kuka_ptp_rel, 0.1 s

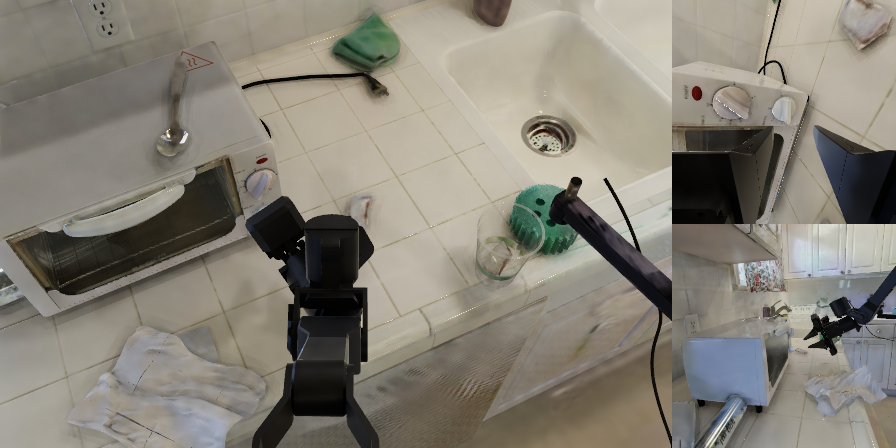R joints -20 103 46 27 -23 63, 456 -90 93, 88 10 -46, -41 -30 -86, 38. Camera -8 -22 808, 54 -16 -82, -32 -95 -2

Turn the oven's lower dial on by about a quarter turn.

PTP_REL {A1 -0.08, A2 -0.30, A3 -0.03, A4 -0.30, A5 -0.04, A6 -0.01}
GRIP(39.6)
